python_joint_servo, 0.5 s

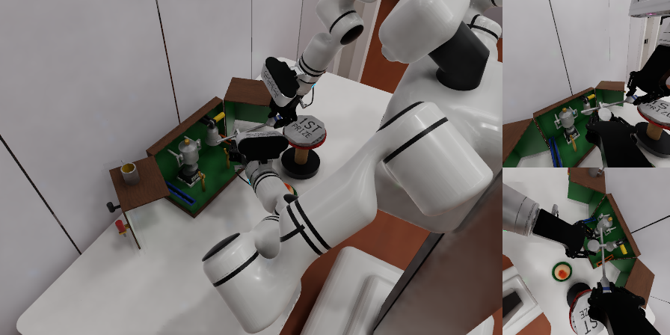R joints 150 95 -44 107 -20 2 4, 336 -67 197, 38 -2 -92, 81 -48 34, 24. L joints -30 -81 -10 -105 62 40 70, 371 36 176, 70 -62 -36, -70 -70 -14, 32. Camera 6 583 849, 34 -56 -76, -85 -53 0
right.servo_j([2.620, 1.649, -0.765, 1.872, -0.352, 0.032, 0.062])
right.gripper.move(0.024)
left.servo_j([-0.516, -1.411, -0.172, -1.836, 1.076, 0.699, 1.228])
left.gripper.move(0.032)

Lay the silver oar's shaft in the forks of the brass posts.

right.gripper.move(0.016)
left.servo_j([-0.525, -1.489, -0.145, -1.867, 1.004, 0.768, 1.334])
left.gripper.move(0.021)
